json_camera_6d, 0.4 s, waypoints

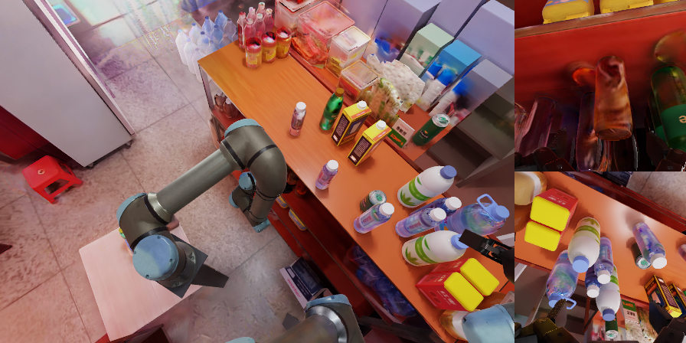R 479 155 551, 25 -2 97, -88 -43 22, 87. L 161 37 1331, 66 -1 75, -44 -82 38, 84. Camera 1793, 0 -41 -91
{"right": {"position": [0.479, 0.155, 0.551], "rotation": [-0.415, 0.902, 0.123, -0.875, -0.432, 0.218], "gripper": 0.087}, "left": {"position": [0.161, 0.037, 1.331], "rotation": [-0.606, 0.576, 0.548, -0.437, -0.817, 0.376], "gripper": 0.084}}

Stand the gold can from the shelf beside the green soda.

{"right": {"position": [0.479, 0.155, 0.551], "rotation": [-0.415, 0.902, 0.123, -0.875, -0.432, 0.218], "gripper": 0.088}, "left": {"position": [0.205, 0.028, 1.400], "rotation": [-0.607, 0.577, 0.547, -0.437, -0.817, 0.376], "gripper": 0.084}}
